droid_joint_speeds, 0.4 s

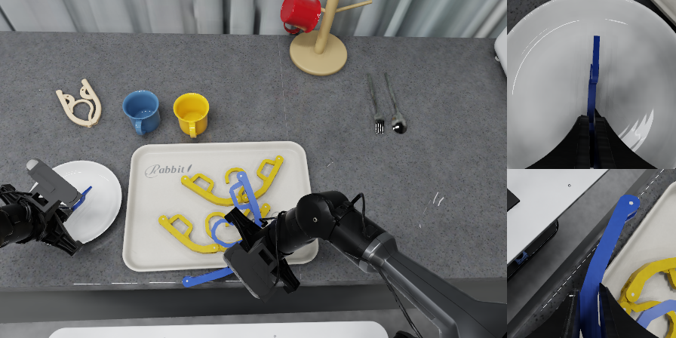R joints 40 80 -56 36 58 -112, 168 -35 69, -12 54 -84, 72 63 30, 12. L joints 7 69 -43 -24 41 64, 279 287 55, 48 -11 -87, -60 -76 -23, 5. Camera 12 -16 745, 45 -7 -89, -5 -100 6

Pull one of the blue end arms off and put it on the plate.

[0.00, 0.00, 0.00, 0.00, 0.00, 0.00, 1.00, -0.08, -0.04, 0.26, 0.07, -0.43, 0.08, 1.00]
